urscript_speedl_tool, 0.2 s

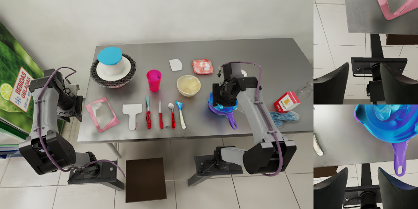R 301 705 425, 3 92 40, 100 -2 -3, 48. L -380 710 349, -1 99 13, 100 0 7, 50. Camera 890, 0 86 52, 100 0 0

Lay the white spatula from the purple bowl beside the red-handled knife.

speedl(in_tool([-0.014, 0.038, -0.027, 0.00, -0.10, 0.02]), a=5) # right
rq_move(114) # right
speedl(in_tool([0.000, 0.000, 0.000, 0.00, 0.00, 0.00]), a=5) # left
rq_move(109) # left
